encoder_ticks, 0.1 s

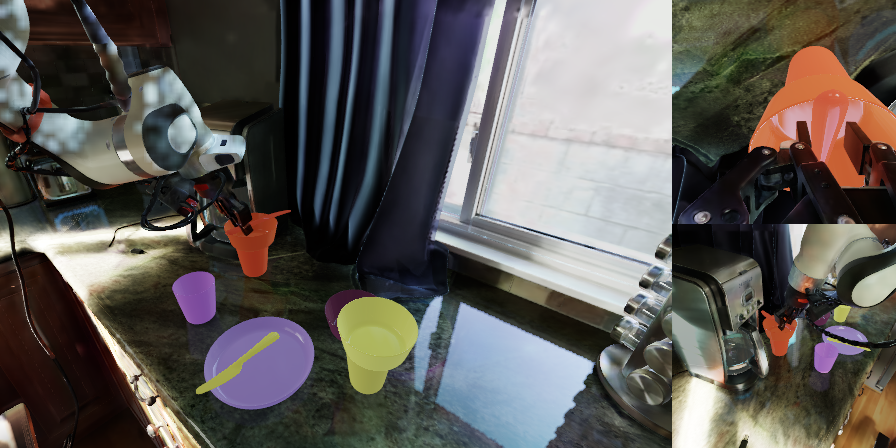R joints 5 2 14 -133 -21 154 39, 571 180 137, 37 -2 -93, 5 100 0, 33. Camera 217 -400 493, 67 58 -47, 66 -75 2
2105,2067,2203,538,1809,3803,2488,33

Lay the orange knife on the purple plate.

2106,2060,2202,534,1809,3801,2488,33
